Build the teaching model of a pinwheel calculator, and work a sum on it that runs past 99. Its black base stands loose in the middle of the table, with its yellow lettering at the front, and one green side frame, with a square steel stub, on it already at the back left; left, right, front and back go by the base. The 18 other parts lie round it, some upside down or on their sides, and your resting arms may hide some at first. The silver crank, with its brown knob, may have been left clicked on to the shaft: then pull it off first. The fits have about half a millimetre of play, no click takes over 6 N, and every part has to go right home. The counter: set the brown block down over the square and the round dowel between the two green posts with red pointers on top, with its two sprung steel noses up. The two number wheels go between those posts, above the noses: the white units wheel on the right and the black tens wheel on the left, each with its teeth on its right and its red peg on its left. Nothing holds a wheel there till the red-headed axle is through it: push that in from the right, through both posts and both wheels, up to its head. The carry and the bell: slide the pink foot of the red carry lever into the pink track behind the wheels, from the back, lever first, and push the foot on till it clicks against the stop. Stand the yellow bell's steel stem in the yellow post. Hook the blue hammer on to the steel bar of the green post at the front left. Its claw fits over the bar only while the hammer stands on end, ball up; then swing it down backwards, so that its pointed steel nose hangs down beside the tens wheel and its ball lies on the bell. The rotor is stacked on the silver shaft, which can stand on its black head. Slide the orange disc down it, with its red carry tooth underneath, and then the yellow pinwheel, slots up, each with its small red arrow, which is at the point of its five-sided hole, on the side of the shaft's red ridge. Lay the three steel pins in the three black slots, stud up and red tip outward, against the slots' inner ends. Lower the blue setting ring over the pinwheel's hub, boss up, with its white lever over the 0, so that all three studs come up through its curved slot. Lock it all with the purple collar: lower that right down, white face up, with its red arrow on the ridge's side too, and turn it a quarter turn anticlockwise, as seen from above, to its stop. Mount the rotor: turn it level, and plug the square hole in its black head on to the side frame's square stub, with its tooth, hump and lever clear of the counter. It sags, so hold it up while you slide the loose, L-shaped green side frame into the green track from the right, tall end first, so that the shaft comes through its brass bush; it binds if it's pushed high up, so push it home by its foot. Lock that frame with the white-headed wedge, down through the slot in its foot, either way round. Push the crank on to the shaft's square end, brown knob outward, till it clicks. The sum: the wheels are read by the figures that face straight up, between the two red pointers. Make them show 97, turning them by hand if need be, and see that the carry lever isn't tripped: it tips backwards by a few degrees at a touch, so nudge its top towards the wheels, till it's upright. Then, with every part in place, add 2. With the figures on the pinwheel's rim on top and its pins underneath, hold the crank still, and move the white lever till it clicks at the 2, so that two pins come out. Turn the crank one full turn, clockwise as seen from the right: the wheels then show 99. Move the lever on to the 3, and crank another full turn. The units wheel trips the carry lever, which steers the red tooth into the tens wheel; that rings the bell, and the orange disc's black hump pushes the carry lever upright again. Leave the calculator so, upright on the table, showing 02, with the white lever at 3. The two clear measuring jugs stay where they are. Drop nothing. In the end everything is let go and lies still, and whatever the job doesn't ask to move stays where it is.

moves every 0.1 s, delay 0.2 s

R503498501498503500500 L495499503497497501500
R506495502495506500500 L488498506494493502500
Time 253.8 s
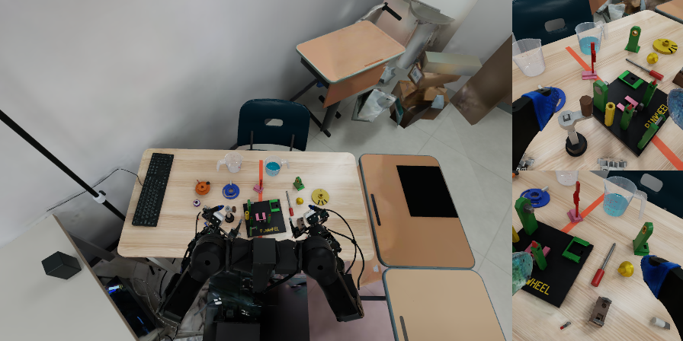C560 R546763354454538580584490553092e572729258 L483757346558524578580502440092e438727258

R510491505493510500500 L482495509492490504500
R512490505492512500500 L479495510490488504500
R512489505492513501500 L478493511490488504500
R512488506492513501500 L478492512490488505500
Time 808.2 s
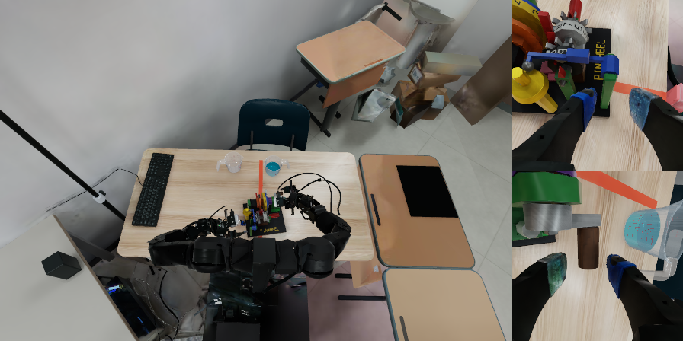C560 R531796389457573553490437577033e575731318 L494784335585550516518500402028e421723301

R499498502
hold
hold
hold
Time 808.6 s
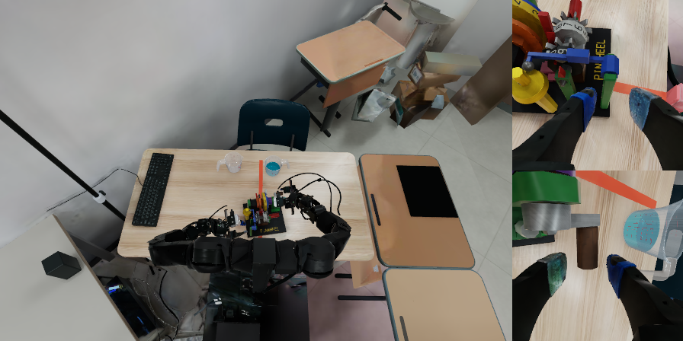C560 R531796389457573554490437577033e575731318 L494784335585550516518500402028e421723301

hold
R499500500500499500466
R500500500500499500466
R500500500500500500481
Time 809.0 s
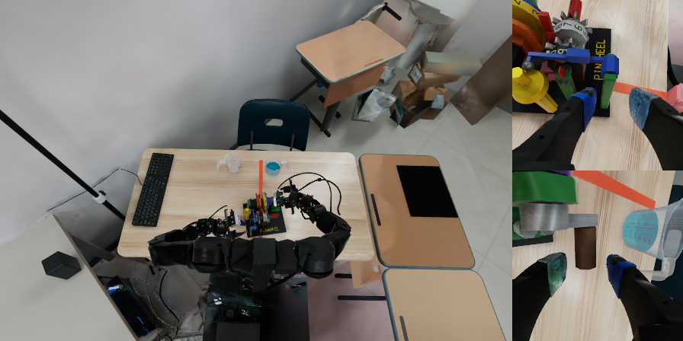C560 R531796389457573554490437577033e575731318 L494784335585550516518500402028e421723301

R501500500500500500484
R500500500500500500484
R501500500500500500484
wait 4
R500503499
R500506499
R500506499
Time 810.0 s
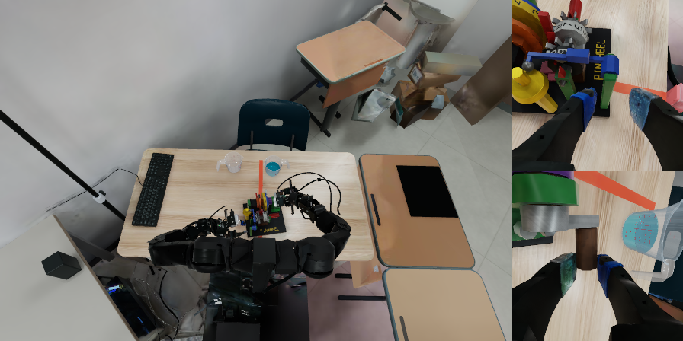C560 R531796389456572554489437577016e575731318 L494784335585550516518500402028e421723301

R500504499
R500502499
hold
hold
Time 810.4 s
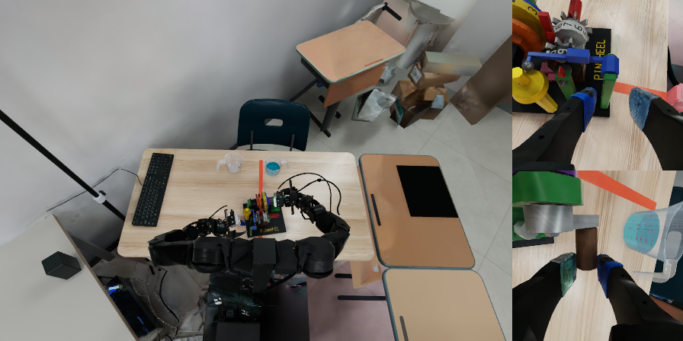C560 R531797389456572554489437577016e575731318 L494784335585550516518500402028e421723301

R500502499
hold
hold
hold
hold
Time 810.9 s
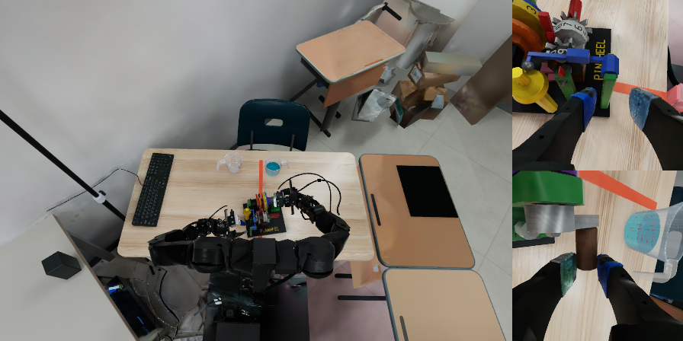C560 R531797389456572554489437577016e574731318 L494784335585550516518500402028e421723301

L501487502499499499472
L502475504498498499472
L505478517494494498486
L508486529490491496500
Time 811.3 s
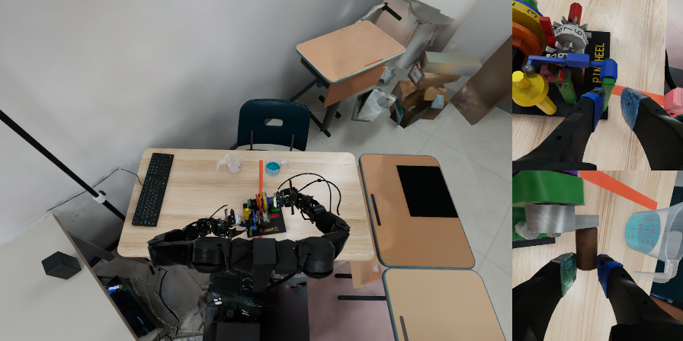C560 R531797389457572554489437577016e574731318 L495781335585549516520497402007e421723301

L511492535489489495500
L509497536488489496500
L509499535488489496500
L509499536489488497500
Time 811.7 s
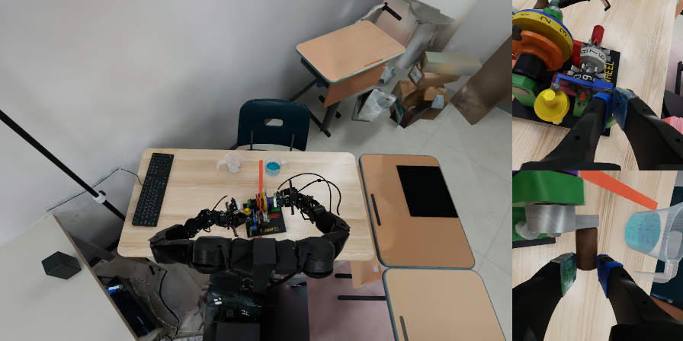C560 R531797389457572554489437577016e574731318 L499775345586548519532480407000e422724304

L510499535488488497500
L510499535488488496500e515506522
L509499536489488496500e516506521
L508501535488489497500
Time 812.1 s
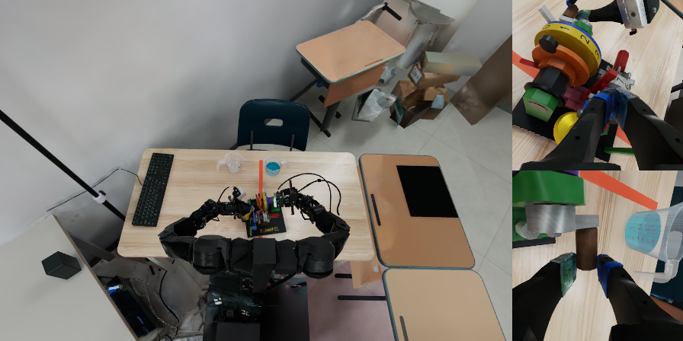C560 R531797389457572554489437577016e574731318 L504774359585547524545461420000e428729311

L509500534487489496500
L509498536488488496500
L508498535489488497500
L508499530490490497500e527512510
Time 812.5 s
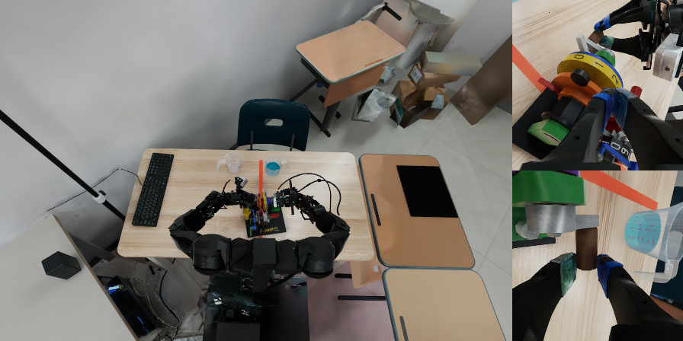C560 R531797389457572554489437577016e574731318 L509773373583547529553444437000e436732319

L505499523492492497500e525513505
L503504516495493496500
L501513508496496499500
L500514506497498500500
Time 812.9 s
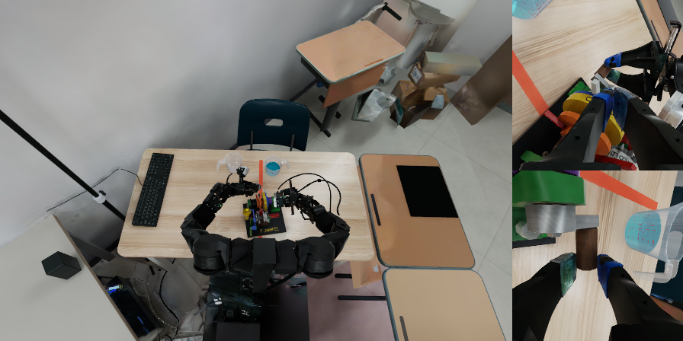C560 R531797389457572554489437577016e574731318 L513771385582547533557434451000e445736323

L501509506498499500500e516507501
L500506506498498500500e516507500
L501503507498497498500
L500509503498498500500
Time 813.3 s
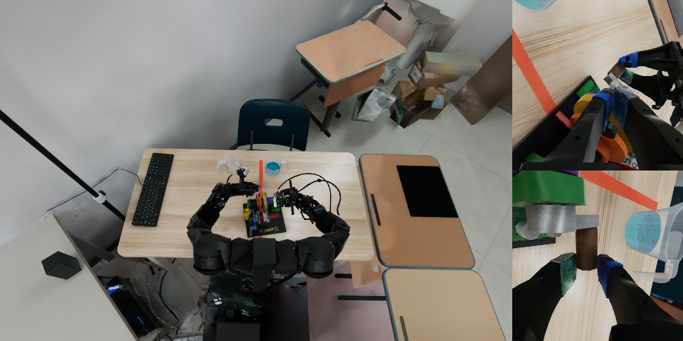C560 R531797389457572554489437577016e574731318 L513776388581548534559433455000e450737324

L501508503498498500500
L501504503
L500501503e508503500
L499500502e506503499
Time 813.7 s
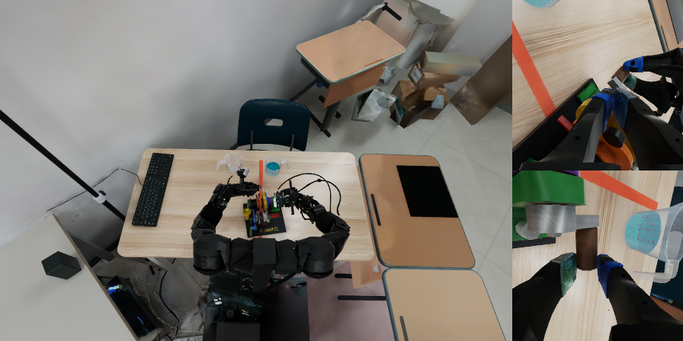C560 R531797389457572554489437577016e574731318 L513779389580549534559431459000e453738324

L500498502
L499502499
L500502499
hold
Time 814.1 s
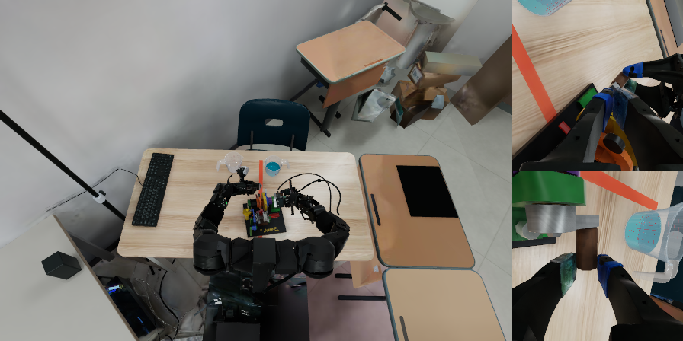C560 R531797389457572554489437577016e574731318 L513778390580548536559431459000e455739325

hold
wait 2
L503505501
L505509502
L506509503
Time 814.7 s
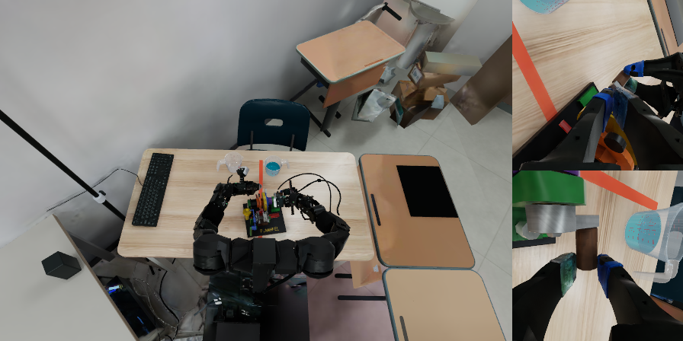C560 R531797389457572554489437577016e574731318 L513779390580548535560431459000e455739325

L504503504
L503503504
L503504504
L503505503
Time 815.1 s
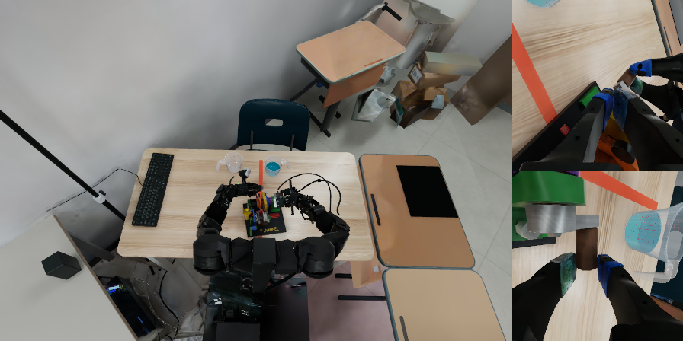C560 R531797389457572554489437577016e574731318 L515783390580548535559431459000e459738327

L503505503
L503505503500500501500
L503503503
L501500503
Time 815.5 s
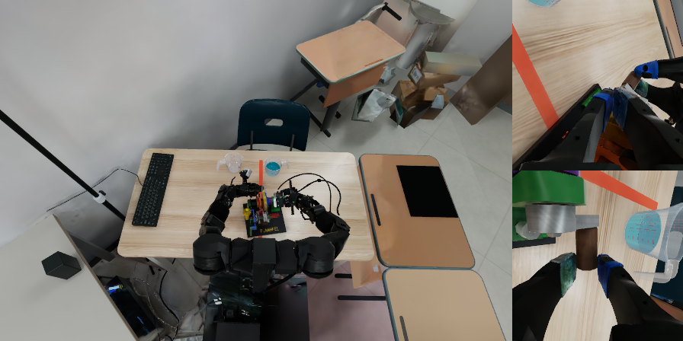C560 R531797389457572554489437577016e574731318 L517785390580549535560431459000e462737329

L500499502
L500499502
L500498502
L500498502
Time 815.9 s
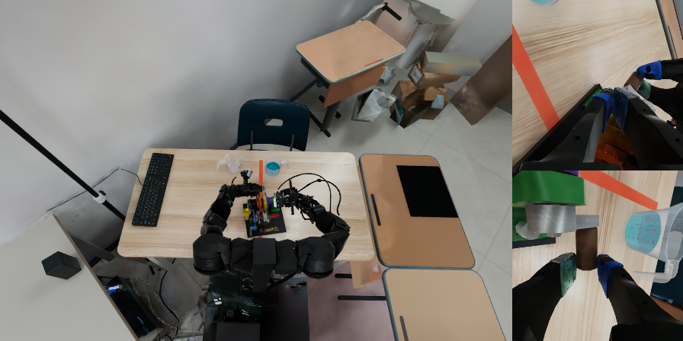C560 R531797389457572554489437577016e574731318 L517786391580549534560431460000e463736329

hold
L500496498499500500500
L500493495
L500491494
L500493493
L501490494
L502489494
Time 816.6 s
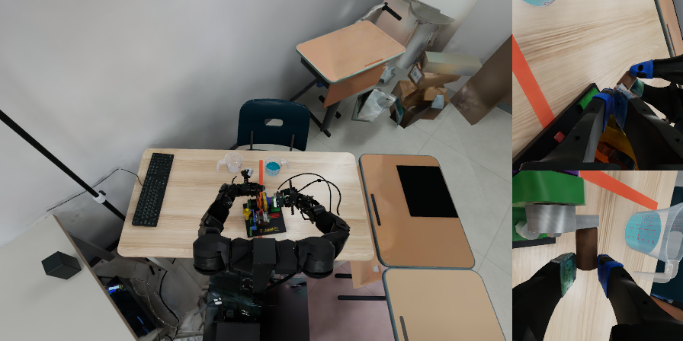C560 R531797389457572554489437577016e574731318 L518783390580550534560432459000e460738327

L502489493
L502489493
L503490491
L503491491e500508487
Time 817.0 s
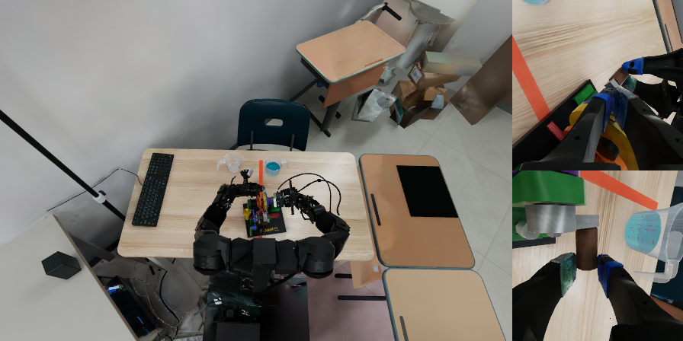C560 R531797389457572554489437577016e574731318 L517780388579551534561432460000e456740324

L503492490e501509486
L504492490
L503494487
L502495485
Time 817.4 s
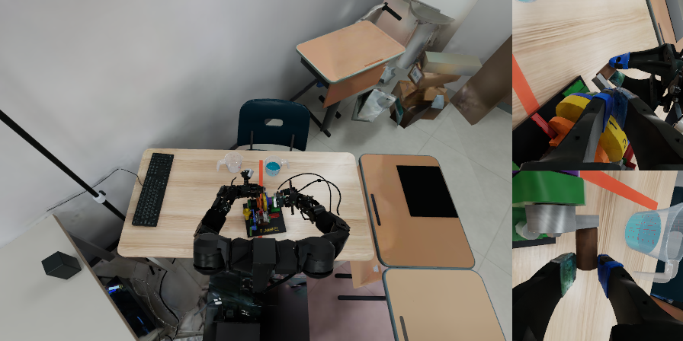C560 R531797389457572554489437577016e574731318 L518776385580550534560431459000e455742319

L501498483
L502499483
L500501489
L500501491
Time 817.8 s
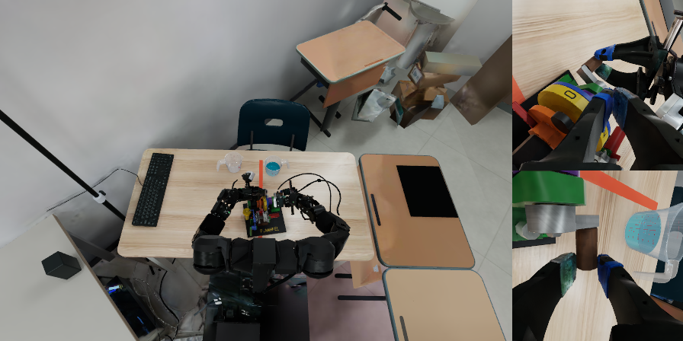C560 R531797389457572554489437577016e574731318 L520773380580549534559431459000e453744315

L499501492
L500501491
L499502494e502504491
L499501496e503503494
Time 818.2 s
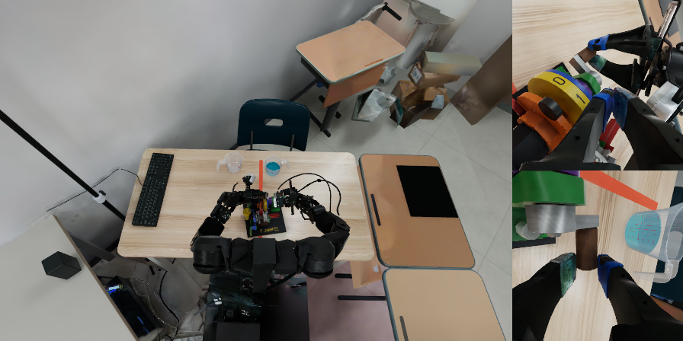C560 R531797389457572554489437577016e574731318 L520773376581549534559431459000e452745312

hold
L500499502
L499500505
L499501506
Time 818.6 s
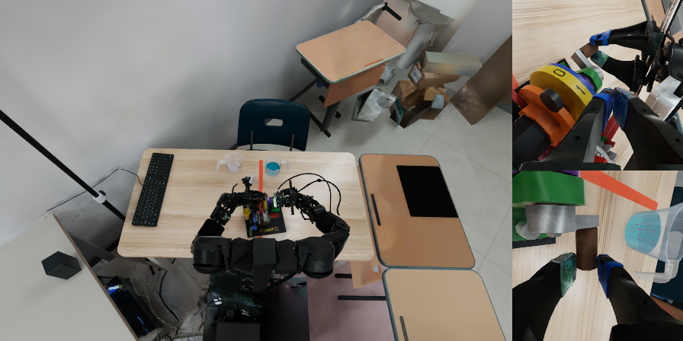C560 R531797389457572554489437577016e574731318 L520774375580550534560431459000e453746311

L499499505
L499499502
hold
hold
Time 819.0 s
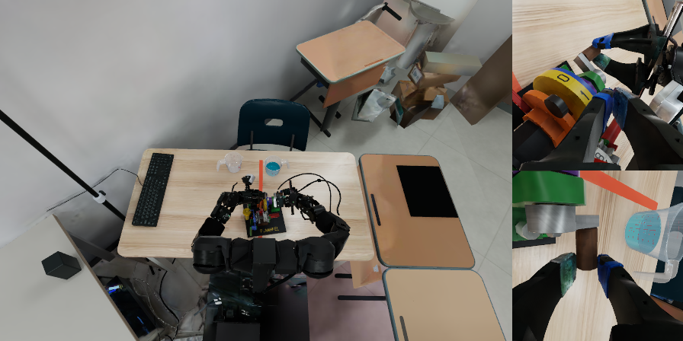C560 R531797389457572554489437577016e574731318 L519774377580550534560431459000e453745312

L492492498501501501500
L484484496501502503500
L482486497501506508500
L484493497501509513500
L488497500502511515500
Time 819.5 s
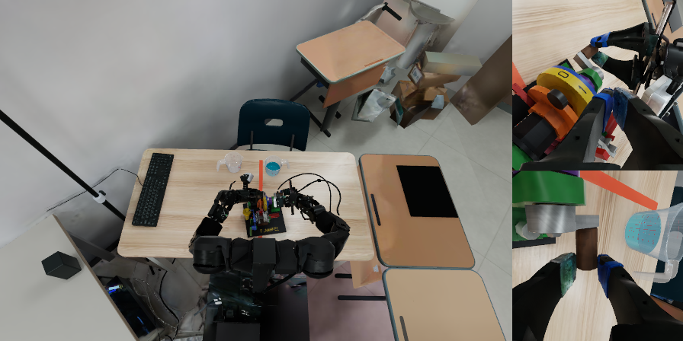C560 R531797389457572554489437577016e574731318 L516771375579552531561433457000e451744312

L490498500502512515500
L490500499501511515500
L489502499501511515500
L489503499501511516500
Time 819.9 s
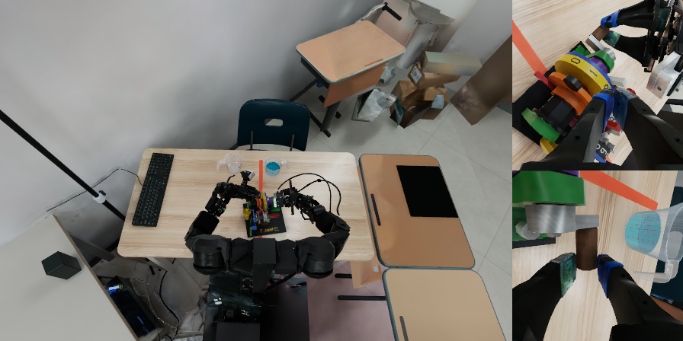C560 R531797389457572554489437577016e574731318 L512771374571567520565447446000e448741317

L489502500501511516500
L489501500501511515500
L489501500501511515500
L489502499501511515500
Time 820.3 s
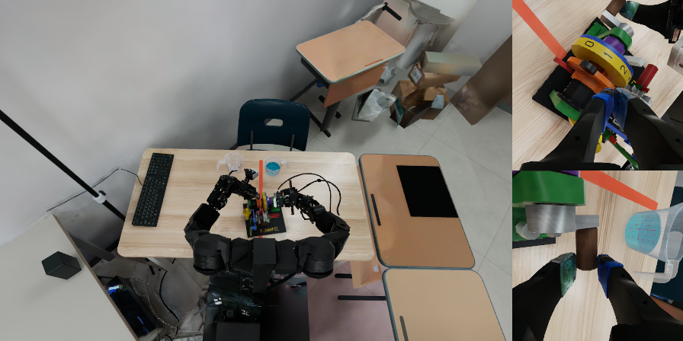C560 R531797389457572554489437577016e574731318 L508773372557581511566462435000e447737323

L491501499501512515500
L491501498501512516500e499483516
L491501499501511515500e498481517
L488501499501511516500
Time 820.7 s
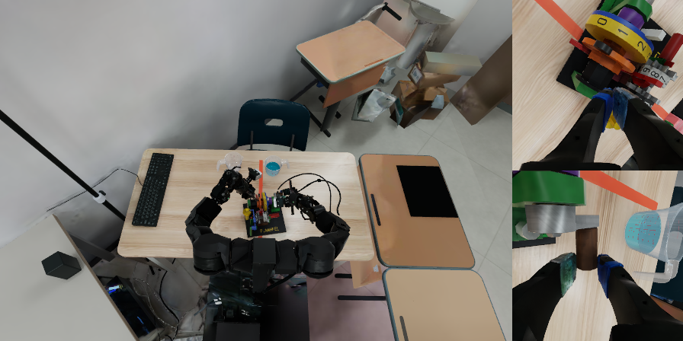C560 R531797389457572554489437577016e574731318 L503775371540592504561477424000e448733328

L486502499501511516500
L489502499501512516500
L491502499500512515500e505484513
L494506500500508511500e502485511
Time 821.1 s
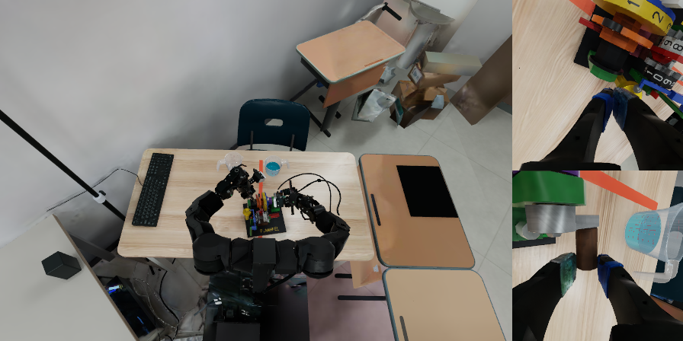C560 R531797389457572554489437577016e574731318 L498776369519598501551491415000e449727334

L494508501501504507500
L496509499500502504500
L498508500500502503500
L498509499500502503500
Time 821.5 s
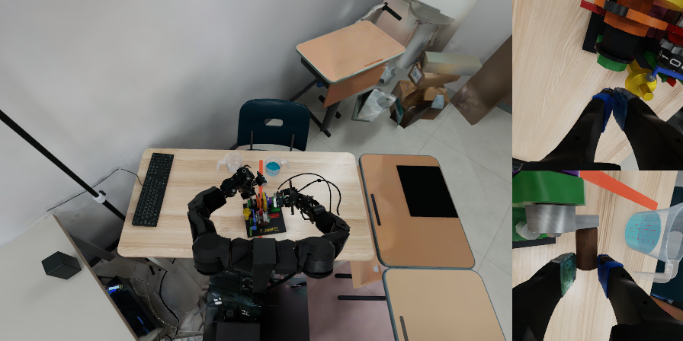C560 R531797389457572554489437577016e574731318 L495779369505600500543498410000e451724337

L499509499500502503500
L498509499500502503500
L499506498
L500504498
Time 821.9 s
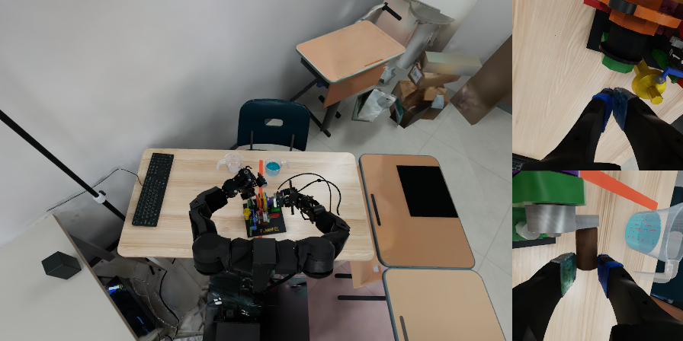C560 R531797389457572554489437577016e574731318 L494782369501600501541501409000e452724337

L500502498
L500502498
L500502499
L499502499
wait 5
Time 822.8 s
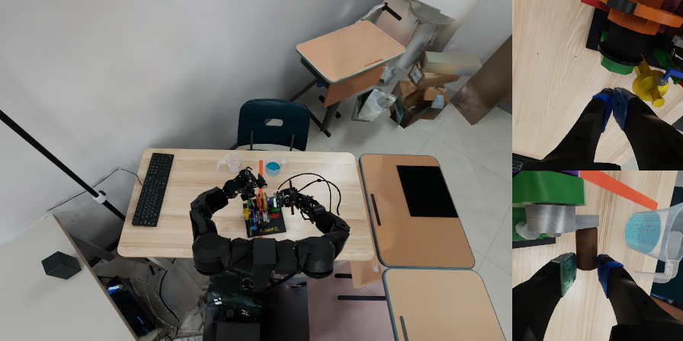C560 R531797389457572554489437577016e574731318 L494783369500600501540501408000e452724337

L501503500
L502506500
L503508499
L503508499
L502505499
L500504499
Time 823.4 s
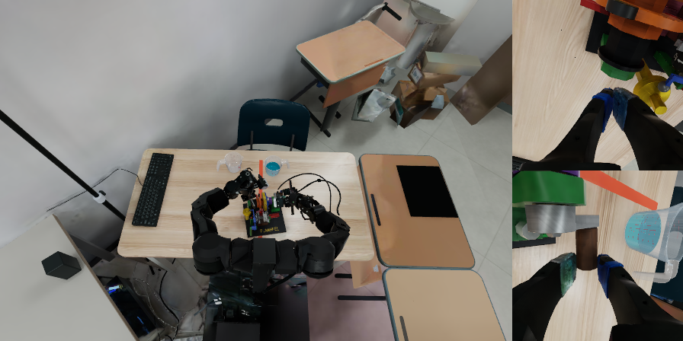C560 R531797389457572554489437577016e574731318 L495785369500600501540501408000e453725337

L500503500
L500504500
L501504500
L501504499
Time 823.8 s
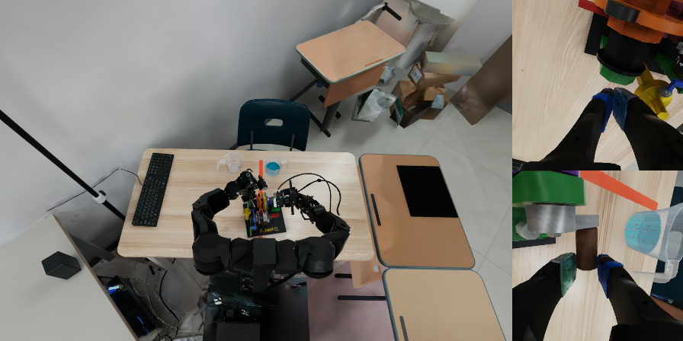C560 R531797389457572554489437577016e574731318 L495787369500600501540501408000e454726337

L500503499
L500503500
L500503500
L500503500
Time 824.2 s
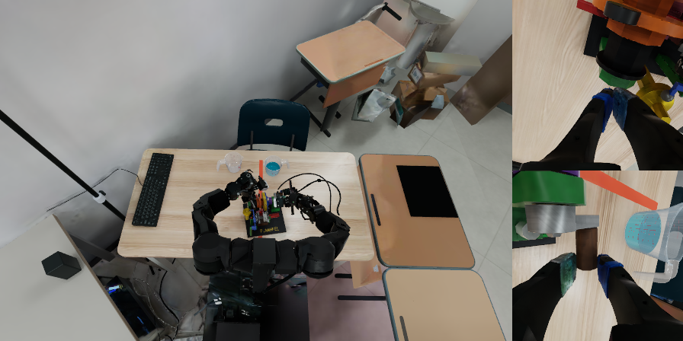C560 R531797389457572554489437577016e574731318 L495788369500600501540501408000e454726337

L500503500
L500503500
L500503500
L500503500
L500503500
L500503500
L500503500
L500504499
L499506498
L499506498
L500505498
L501506498
L501506498
L501506498
L500506498
L500506498
L500506498
L500507496
L499508495
L500508495
